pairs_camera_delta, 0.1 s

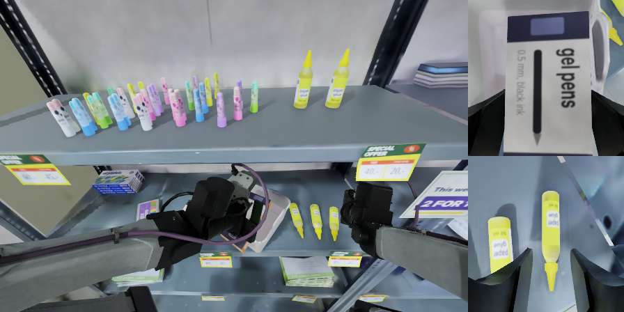R 390 189 562, 52 -2 85, 85 13 -51, 39. L 36 172 510, 59 -2 81, 78 28 -56, 77. Camera 557, -3 -82 -57

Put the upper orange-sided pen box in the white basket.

R: grip=-1 | L: position x=+10 y=-11 z=-2 rotation rx=+1.0 ry=+0.7 rz=-1.9 grip=-12
